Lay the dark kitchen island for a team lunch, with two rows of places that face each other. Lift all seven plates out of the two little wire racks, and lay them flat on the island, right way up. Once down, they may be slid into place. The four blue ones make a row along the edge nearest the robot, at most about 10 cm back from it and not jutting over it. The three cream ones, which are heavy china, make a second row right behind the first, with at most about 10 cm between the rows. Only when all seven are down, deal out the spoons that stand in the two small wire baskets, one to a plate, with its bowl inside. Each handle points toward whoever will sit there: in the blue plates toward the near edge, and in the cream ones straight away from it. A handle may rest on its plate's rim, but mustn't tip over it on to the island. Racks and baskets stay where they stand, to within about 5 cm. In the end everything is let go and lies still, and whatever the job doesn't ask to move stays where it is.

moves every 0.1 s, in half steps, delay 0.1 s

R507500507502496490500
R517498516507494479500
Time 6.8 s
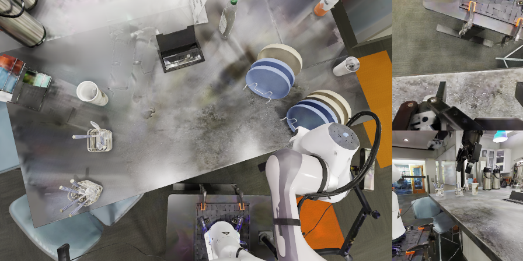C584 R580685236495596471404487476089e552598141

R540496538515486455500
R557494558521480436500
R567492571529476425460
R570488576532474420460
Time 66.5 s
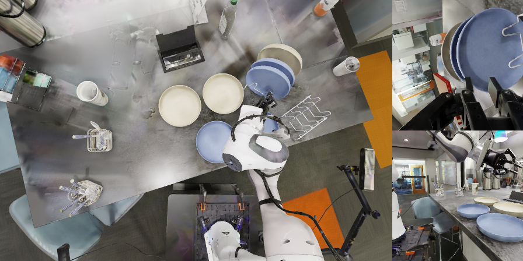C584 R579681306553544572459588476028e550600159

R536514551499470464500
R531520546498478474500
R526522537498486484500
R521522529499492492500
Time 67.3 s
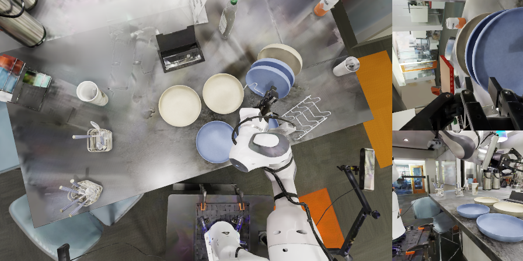C584 R582680312549533581481594472028e550602163

R517518516
R512514512
R505506507
hold
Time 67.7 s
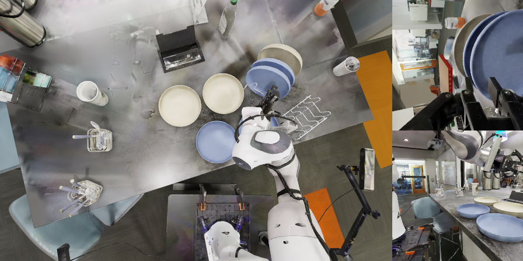C584 R585683313548534581482594471028e551602166

R498496500
R497494496
R497496496
R497498496
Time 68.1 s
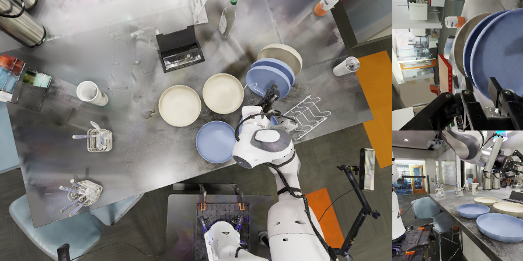C584 R585683314548534581482594471028e551603167

R497498496
R499498496
R499498496
R499498496
R499498496
R505502505
R511506517
R524518541498500500500
R536528565
R547540584
R551550597
R547550594
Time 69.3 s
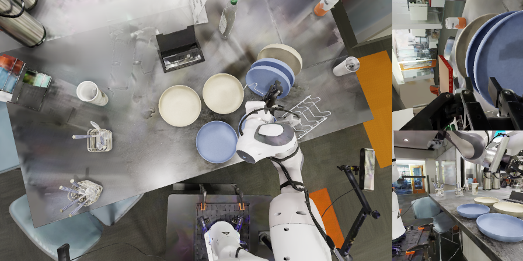C584 R589684320548534581482594471028e551605173

R540546589
R529536572
R523526559
R515518546
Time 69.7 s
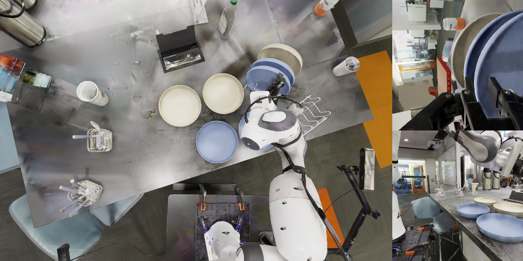C584 R595690329548534580482594470028e553611183

R511514535
R508512527
R505510519
R504510516
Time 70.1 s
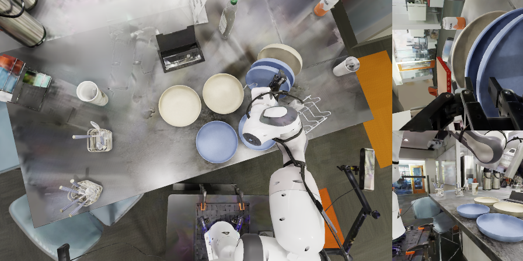C584 R596691332548534581483594470028e553613186

R502508514
R502508514
R502508514
R502508510500500500472
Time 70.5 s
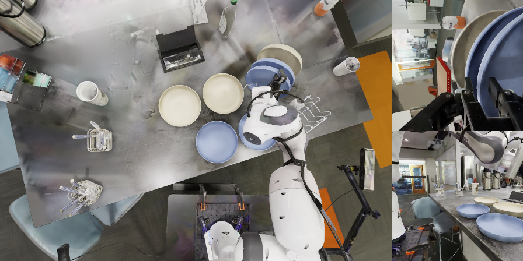C584 R596691333548534581482594470028e554613187

R501504506500500500472
R498502502500500500475
R498498500500500500486
R498500498498500500495
